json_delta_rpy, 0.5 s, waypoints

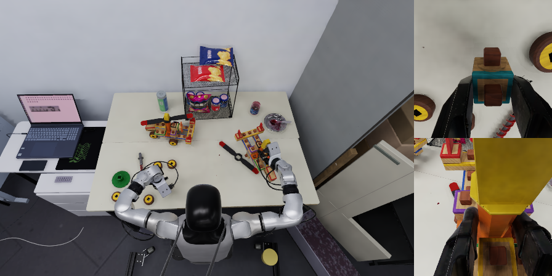R 362 -287 213, 81 30 -50, 35 -94 0, 28. L 235 223 73, -1 0 -100, -59 81 0, 31. Camera -157 8 1169, 53 -2 -85, -1 -100 2

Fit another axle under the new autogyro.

{"right": {"grip": 0.00}, "left": {"position": {"x": 20.4, "y": -125.8, "z": -9.8}, "rotation": {"roll": 0.5, "pitch": -0.5, "yaw": -26.0}, "grip": 0.00}}
